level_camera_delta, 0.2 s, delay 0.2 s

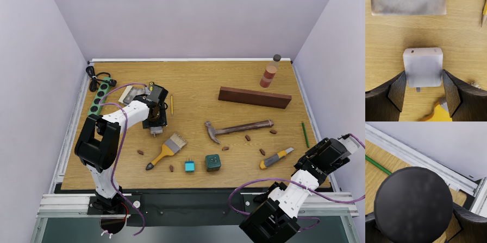R 549 838 321, 74 49 46, 52 1 -85, 53. L -126 909 505, -4 92 39, 99 -1 13, 53. Camera 942, 0 87 50, 100 0 0

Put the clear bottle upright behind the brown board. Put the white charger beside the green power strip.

R501496501501499498460 L499509499498500501458
